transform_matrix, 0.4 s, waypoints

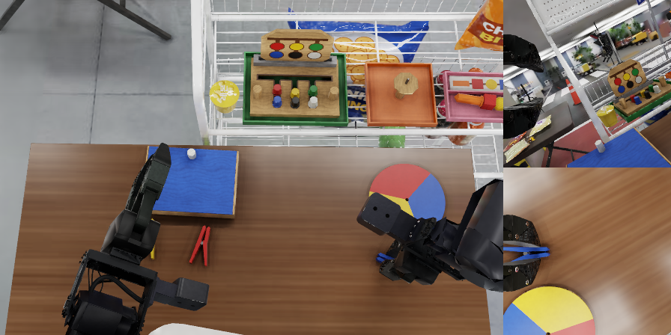R 306 -256 35, 9 15 -98, 86 -51 0, 17. L 440 125 229, 95 -21 -25, -13 48 -87, 38. Camera 148 -12 1070, 31 0 -95, -2 -100 0
right matrix: 0.505 0.858 0.091 0.306 0.845 -0.513 0.149 -0.256 0.175 0.001 -0.985 0.035; gripper: 0.017
left matrix: -0.298 -0.126 0.946 0.440 -0.854 0.477 -0.206 0.125 -0.426 -0.870 -0.250 0.229; gripper: 0.038

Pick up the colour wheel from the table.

right matrix: 0.507 0.857 0.088 0.306 0.844 -0.515 0.149 -0.241 0.173 -0.002 -0.985 0.065; gripper: 0.003
left matrix: -0.308 -0.127 0.943 0.441 -0.851 0.479 -0.214 0.126 -0.424 -0.869 -0.256 0.230
